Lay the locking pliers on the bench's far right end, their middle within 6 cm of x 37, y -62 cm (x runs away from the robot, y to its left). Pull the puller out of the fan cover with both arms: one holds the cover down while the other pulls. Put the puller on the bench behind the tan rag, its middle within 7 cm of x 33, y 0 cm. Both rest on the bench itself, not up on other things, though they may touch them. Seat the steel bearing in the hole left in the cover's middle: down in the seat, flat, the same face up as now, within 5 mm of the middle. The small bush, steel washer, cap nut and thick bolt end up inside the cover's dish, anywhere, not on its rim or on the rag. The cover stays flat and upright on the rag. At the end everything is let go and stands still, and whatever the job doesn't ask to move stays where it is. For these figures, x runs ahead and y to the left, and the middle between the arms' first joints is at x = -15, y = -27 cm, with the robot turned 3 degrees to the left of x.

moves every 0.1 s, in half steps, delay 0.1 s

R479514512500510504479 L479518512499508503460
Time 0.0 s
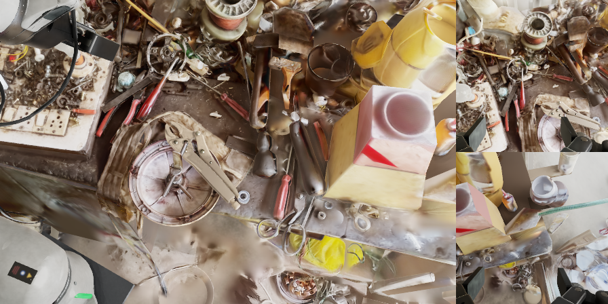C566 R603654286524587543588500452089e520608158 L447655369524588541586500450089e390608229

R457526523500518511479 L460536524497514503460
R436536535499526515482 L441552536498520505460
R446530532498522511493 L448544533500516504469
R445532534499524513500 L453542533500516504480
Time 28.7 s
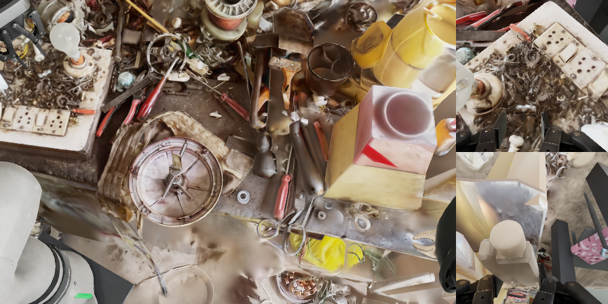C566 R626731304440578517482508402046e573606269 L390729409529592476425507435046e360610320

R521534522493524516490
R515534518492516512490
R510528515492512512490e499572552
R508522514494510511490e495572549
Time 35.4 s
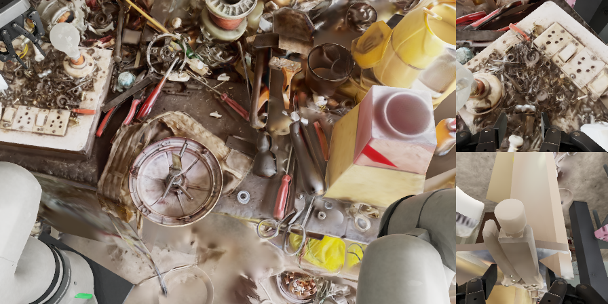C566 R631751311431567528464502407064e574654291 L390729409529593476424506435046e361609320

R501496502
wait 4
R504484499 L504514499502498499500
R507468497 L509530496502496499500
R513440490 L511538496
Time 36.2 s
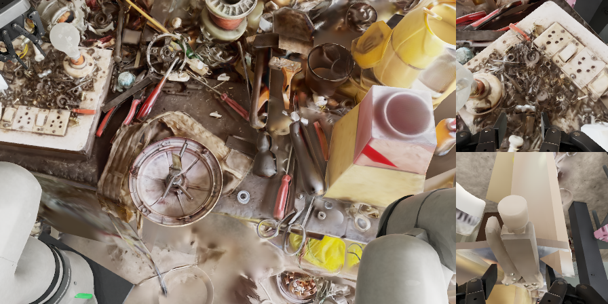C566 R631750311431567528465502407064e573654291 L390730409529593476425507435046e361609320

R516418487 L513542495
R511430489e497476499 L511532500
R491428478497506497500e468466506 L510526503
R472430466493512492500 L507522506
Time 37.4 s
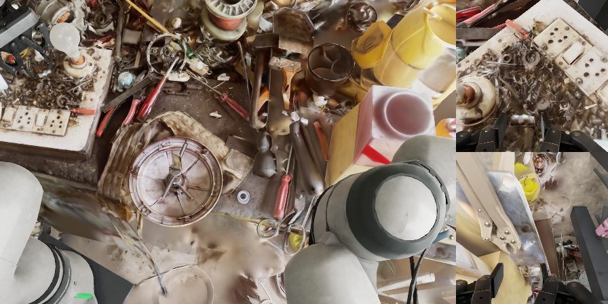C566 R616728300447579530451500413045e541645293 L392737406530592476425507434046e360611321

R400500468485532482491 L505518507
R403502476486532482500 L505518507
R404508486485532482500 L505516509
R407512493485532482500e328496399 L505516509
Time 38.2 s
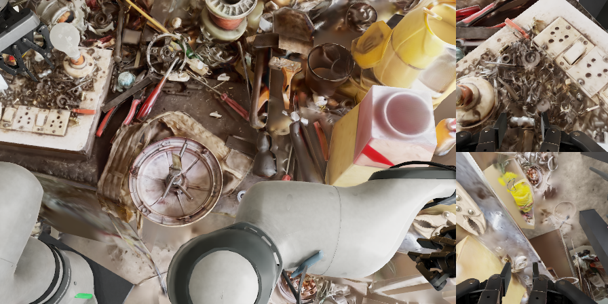C566 R587726300466589529434500425030e495643272 L392738406530592476425507434046e360611321

R479516489489522489500 L503514507
R483514489489518489500e452500442 L505512507
R487514488490516491500e459496445 L504508505
R489514487491514493500 L501504504
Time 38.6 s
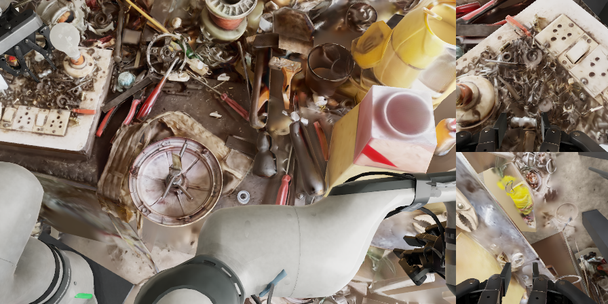C566 R582727302471591528430500429030e486644263 L393739407529593477425507434046e359612322

R489512489493514494500 L500502504
R493512488493514494500 L500502504
R493512488493514494500 L500502504
R493512488493514494500e479490461 L500502504
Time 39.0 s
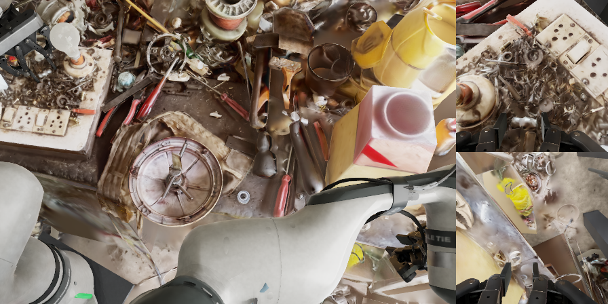C566 R579727302474592528428500431030e482644257 L393739407529593477426507433046e359612322

R499512487493512494500e484490470 L500502504
R503512486494510496500 L500502504
R507512484495510498500 L500502504
R509512484495510498500 L500502504
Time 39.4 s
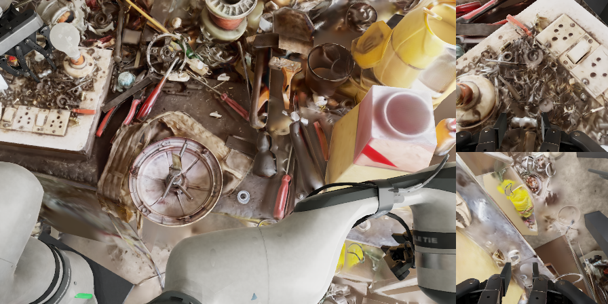C566 R577727303476593527427501432030e479644254 L393739407529593477426507433046e359612322

R509512484495510498500 L500502504
R509512484496508500500 L500502504
R505512485496506500500 L500502504
R500512489 L500502504
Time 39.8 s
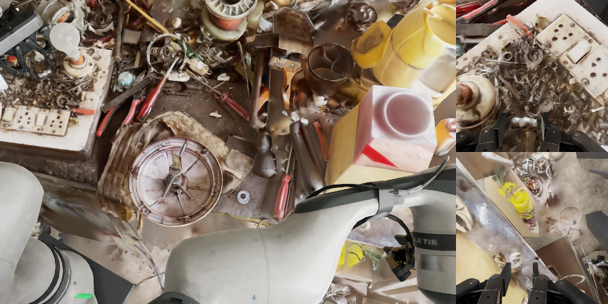C566 R579727302478594527425501434030e479644254 L393739407529593477426507433046e359612322

R497510493 L500502504
R494508496 L500502504
R496504500 L500502504
L500502504
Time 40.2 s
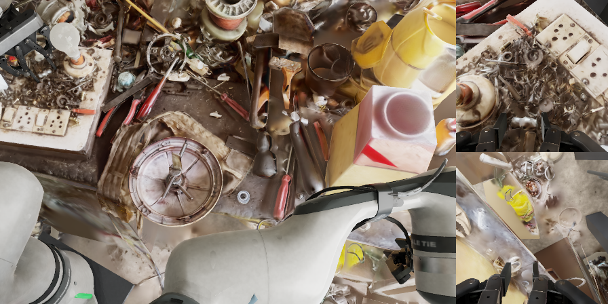C566 R579729301478594526424501435030e479644253 L393739407529593477426507433046e359612322

L500502504
L500502504
L500502504
L500502504
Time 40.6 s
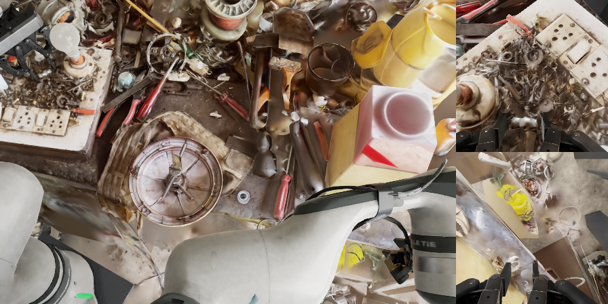C566 R578729301478594526424500435030e479643253 L393739407529593477426507433046e359612322

L500502504
L500502504
L500502504
L500504504
L500506504
L501506504501500497460
L501506504501500497460
L501506504501500497460
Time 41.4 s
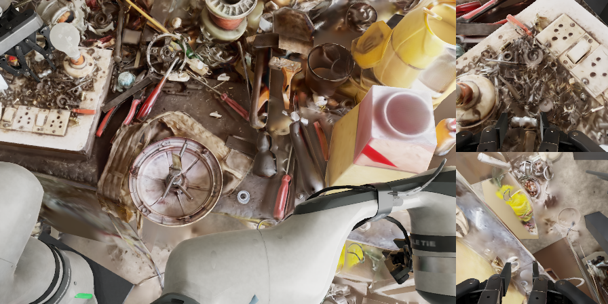C566 R578729301478594526424500435030e479643253 L393739407529593477426507433039e359612322

L504504500501500497467
L504504499499500498470
L504504499499500498470
L504504499499500498470
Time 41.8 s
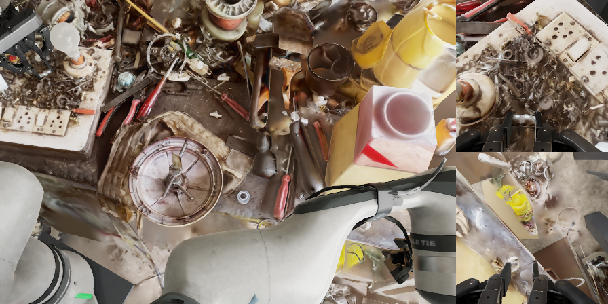C566 R578729301478594526424500435030e479643253 L392739407529593477426507433031e359612322

L504504499
L504504499
L504504499
L504504499
L504504499
L504504499
L504504499
L504504499
L504504499
L504504499
Re504472494 L504504499
Re511444489 L504504499
Re519416484 L504504499
R491498504e529392480 L504504499
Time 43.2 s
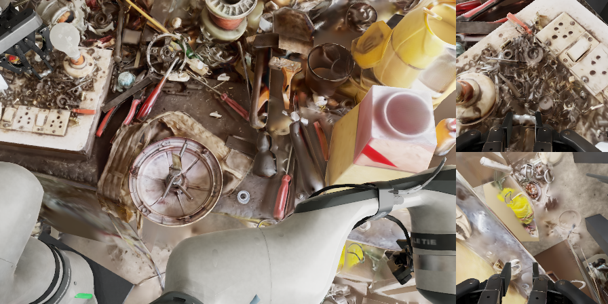C566 R580729300479595525424500435030e480641253 L392739407529593477426507433031e359612322

R487496505504500505500e537380475 L504504499
R484498504504500505500e542376471 L504504499
R486498503504500505500e547382471 L504504499
R491500499e549394472 L504504499
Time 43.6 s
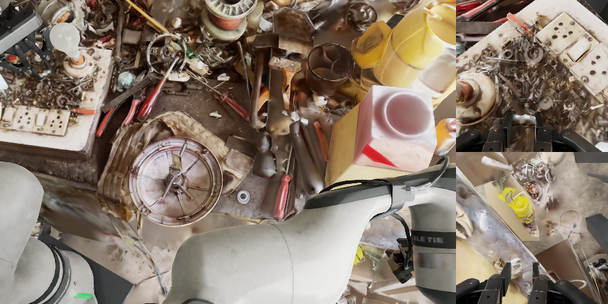C566 R579728301479594526424501435030e484627251 L392739407529593477426507433031e359612322

R496502495e552406473 L504504499
R500502494e552416473 L504504499
R502502495e551422472 L504504499
Re553428471 L504504499
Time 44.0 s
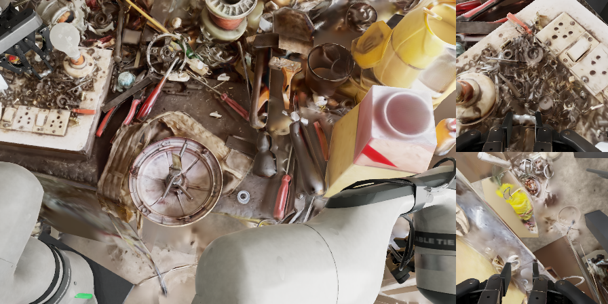C566 R578729301477594527424500435030e493612247 L392739407529593477426507433031e359612322

Re557430469 L504504499
Re561432470 L504504499
Re567434468 L504504499
Re571434468 L504504499
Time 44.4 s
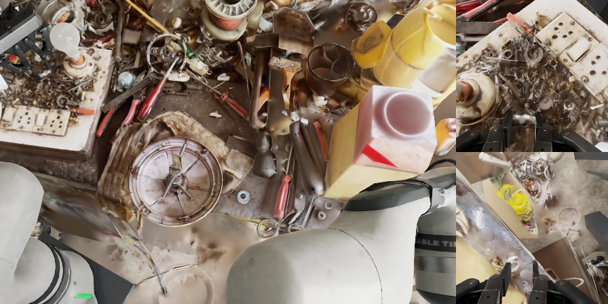C566 R578729301478594526425501434030e501601242 L392739407529593477426507433031e359612322

Re577438466 L504504499
Re579440465 L504504499
Re582444464 L504504499
Re582450464 L504504499
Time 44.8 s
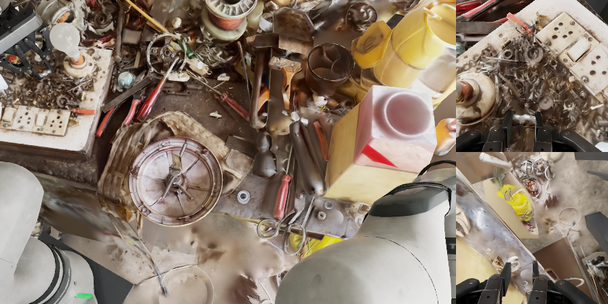C566 R578728301478594527424501435030e512592238 L392739407529593477426507433031e359612322

Re584454463 L504504499
Re586460462 L504504499
Re586464462 L504504499
Re586468462 L504504499
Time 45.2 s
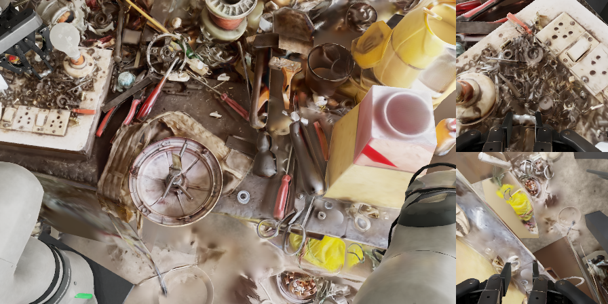C566 R578728301477594527424500435030e524585232 L392739407529593477426507433031e359612322

Re588474462 L504504499
Re588478462 L504504499
Re586482460 L504504499
L504504499
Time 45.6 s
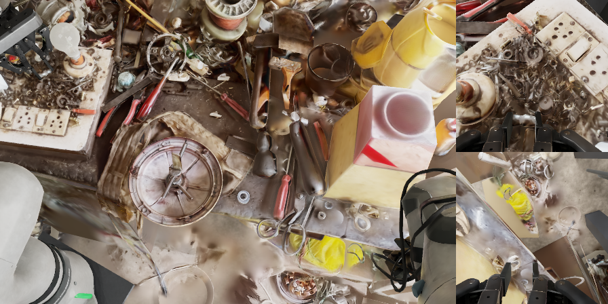C566 R578728301477594527424500435030e537581227 L392739407529593477426507433031e359612322

L504504499
L504504499
R504494500 L504504499
R504494499 L504504499
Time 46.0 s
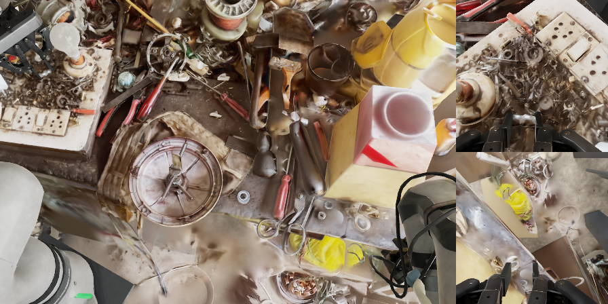C566 R578729301477594526424500435030e544580225 L392739407529593477426507433031e359612322

R504496499 L504504499
R503496497 L504504499
R501496497 L504504499
R501498497 L504504499
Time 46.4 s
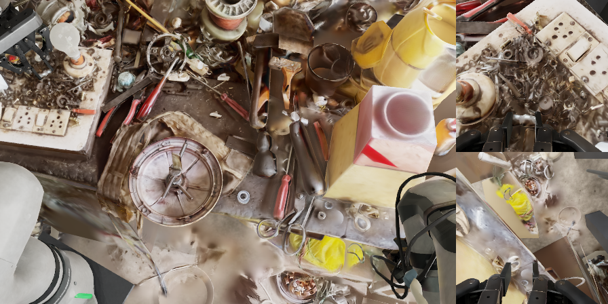C566 R578729301477594526424500435030e544580224 L392739407529593477426507433031e359612322

L504504499
L504504499
L504504499
L504504499
L504504499
L504504499
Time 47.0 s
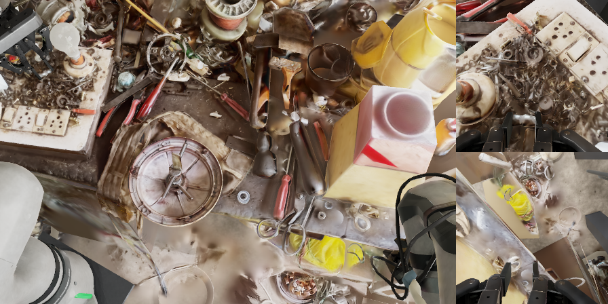C566 R578729301478594527424500435030e543580224 L392739407529593477426507433031e359612322

L504504499
L504504499
L504504499
R475504518497508499500 L503498501
R452510536496514500500 L501492502
R444512543497516497500 L501490502
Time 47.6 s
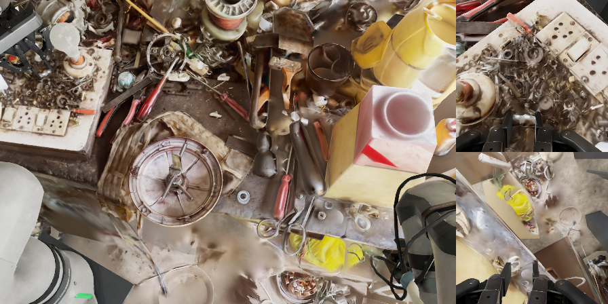C566 R577729302479594526423500436030e543580224 L392739407529593477426507433031e359612322

R433518554497520499500 L497482503
R429524560496524500500 L496476506
R439524554496522501500 L495472504
R435530559497522503500 L497444493
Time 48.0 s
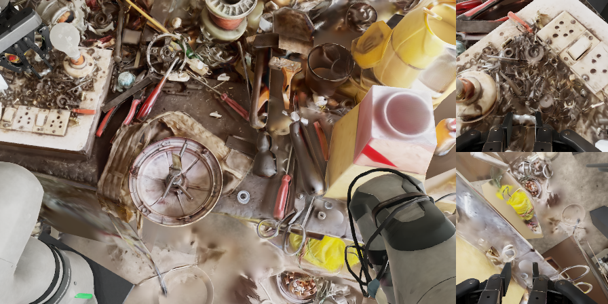C566 R568730307484595525417501444030e542580225 L392739408529593478426507433031e359612321

R433534565497522503500 L499418481
R438534562497520503500 L497412471
R438542561498518505500 L506414444e521442438
R441546557498516505500 L520424419e529432426
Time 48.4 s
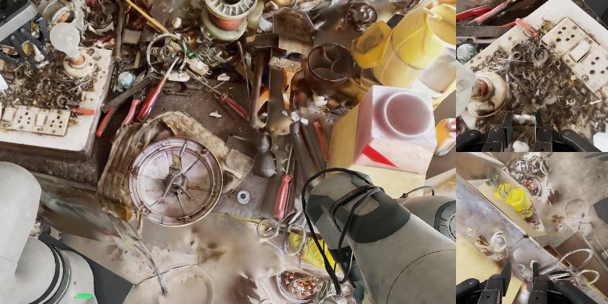C566 R560732314489596525412502452030e545581231 L392732410530593480427509433031e359611318

R441552557498516505500 L537434396494502500490
R453544546498512507500 L530454405492500501490
R470534533498508507500 L540472405491498504490
R488524524500506506500 L553484409491498504490
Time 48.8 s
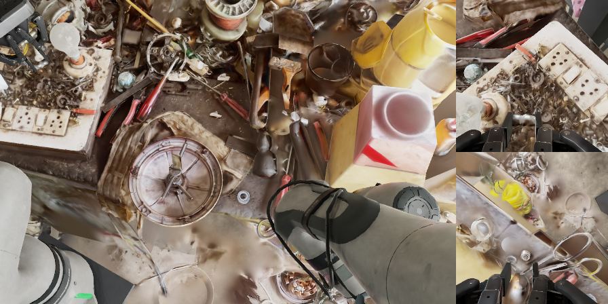C566 R552737319490596525409502458030e551583239 L396724402532593480426511433031e360605310

R499516520500504504500 L569490407491496504490
R500512517 L552494424493496505490
R499512515 L553502426493494505490
R497510514 L557508426493492505490
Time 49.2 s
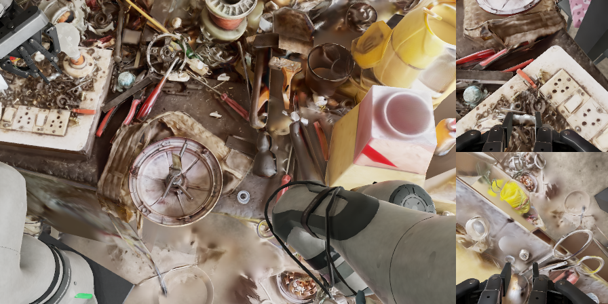C566 R552738320490596525409501459030e553584241 L405722394532592478426509433031e363601306

R498510511 L570512421491492505490
R499508509 L555510432491494505490
R500506504 L554512430491494505490e531472481
L558514428491492505490e530474482
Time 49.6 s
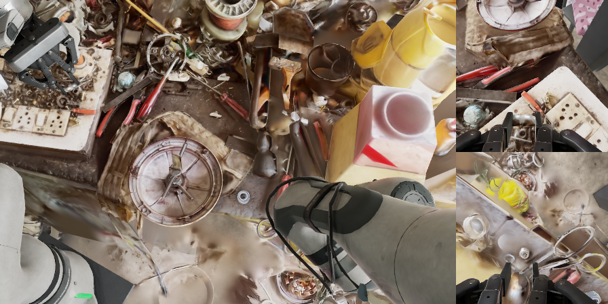C566 R551739322489596525408500460030e555585243 L415723387532592477428508431031e365598304

L567516423491490504490
L551516433493492503490
L553516432493492503490
L556518429491492505490
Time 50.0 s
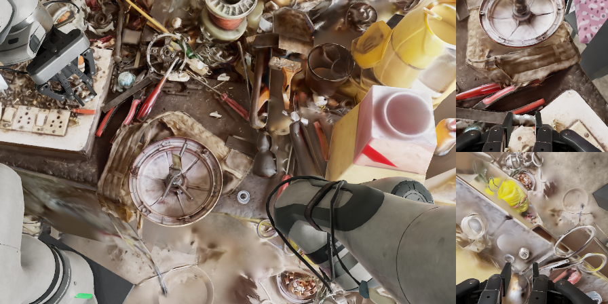C566 R551740322488596525408499460030e556586244 L425725381532592477430507429031e366597304

L567518423491492505490
L549518432491492505490
L549520432491492505490
L552522430490492506490
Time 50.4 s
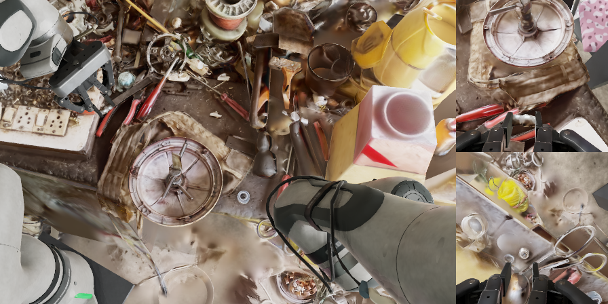C566 R551740322488596525408499460030e556586244 L435726375533592477431506428031e368596304

L565524423490492506490
L549522434490494506490
L551528433490494506490e536480516
L553534432492494507490
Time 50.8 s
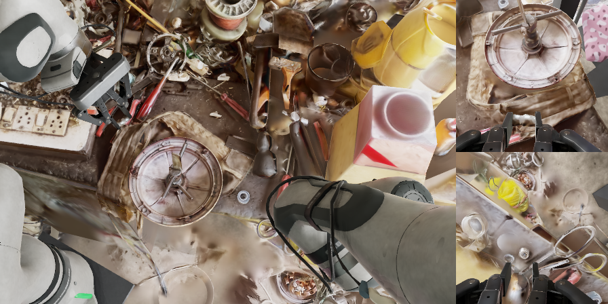C566 R551739322488596525408499460030e556585244 L445728369534591476433505426031e370595305

L562540427491492505490
L543536434491494505490
L539544434490494508490
R499500496 L534550438490494508490
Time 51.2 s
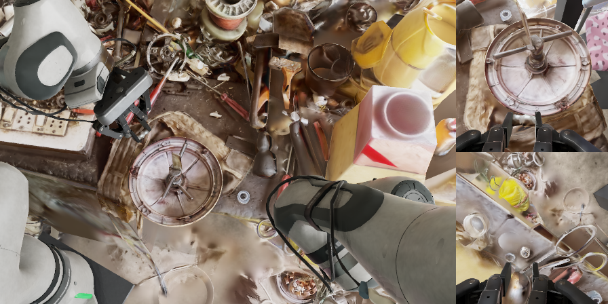C566 R551739323489596525409500460030e555585244 L455730362534591476434504425031e373595309

R499502496 L534552438492494507490
R499502496 L529550442492494507490
L514538452493494509490
L500540461495496508490
